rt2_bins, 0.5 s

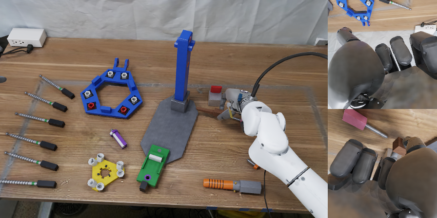R 616 -155 47, 8 25 -97, -95 32 0, 15, tips -27 -154 232, -25 -177 234, -7 -141 131, 15 -145 126, 32 -144 124. L 535 462 310, 32 -49 -81, 91 40 12, 88, tips -59 112 238, -60 214 237, -18 134 146, 1 139 144, 16 150 121. Camera 2 10 853, 61 3 -79, 5 -100 1

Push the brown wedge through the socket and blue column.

0 137 142 128 127 128 129 255 128 128 128 128 128 128 128 128 128 128 128 128 128 128 128 128 128 128 128 128 128 13 128 128 128 128 128 128 128 128 128 128 128 128 128 128 128
